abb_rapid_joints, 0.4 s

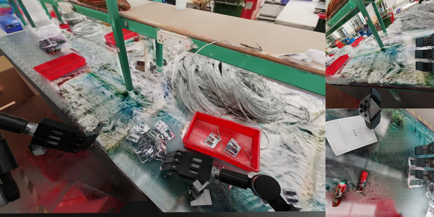R joints 83 -73 -99 -103 -106 -41 113, 272 -89 33, -14 -10 -99, -86 -47 17, 114, tips -112 -41 144, -160 -172 129, -135 -193 124, -108 -212 121. L joints -86 -55 -149 113 -93 -132 -48, 464 420 197, 89 31 -35, 31 -95 -5, 114, tips -111 41 144, -161 174 130, -136 197 129, -109 215 122. Torso joints 28. Base. Camera 41 -2 768, 70 1 -72, 0 -100 -1
T_ROB_R: MoveAbsJ [82.6,-72.7,-98.9,-103.4,-106.4,-40.6,113.1], vmax, fine, tool0;
T_ROB_R: g_MoveTo 114.0;
T_ROB_R: Set_thumb [-111.6,-41.1,143.8];
T_ROB_R: Set_index [-160.0,-171.7,129.4];
T_ROB_R: Set_middle [-134.7,-192.5,124.5];
T_ROB_R: Set_ring [-108.2,-212.4,121.4];
T_ROB_L: MoveAbsJ [-86.5,-54.5,-149.1,113.1,-93.4,-131.5,-48.3], vmax, fine, tool0;
T_ROB_L: g_MoveTo 114.0;
T_ROB_L: Set_thumb [-111.5,41.5,144.0];
T_ROB_L: Set_index [-160.9,174.3,129.8];
T_ROB_L: Set_middle [-136.2,197.1,129.2];
T_ROB_L: Set_ring [-108.6,214.7,121.7];
Set_torso [28.0];
Set_base [0.0,0.0,0.0];

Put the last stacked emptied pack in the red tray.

T_ROB_R: MoveAbsJ [74.2,-75.4,-101.3,-107.5,-108.9,-36.3,109.8], vmax, fine, tool0;
T_ROB_R: g_MoveTo 113.8;
T_ROB_R: Set_thumb [-111.3,-41.6,143.7];
T_ROB_R: Set_index [-160.0,-171.6,129.5];
T_ROB_R: Set_middle [-134.5,-192.4,125.0];
T_ROB_R: Set_ring [-108.0,-212.2,121.6];
T_ROB_L: Set_index [-160.5,173.9,130.0];
